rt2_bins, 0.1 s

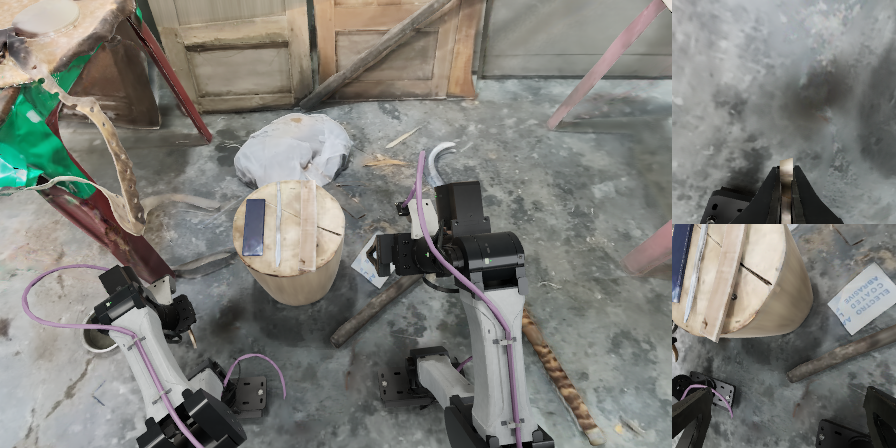R 174 -153 358, 44 43 -79, 19 -90 -38, 89. L 141 295 145, 22 -7 -97, 39 -91 16, 4. Camera -127 -43 968, 52 -1 -85, -6 -100 -2

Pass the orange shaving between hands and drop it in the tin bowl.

0 128 128 128 128 128 128 1 130 139 125 129 130 130 255
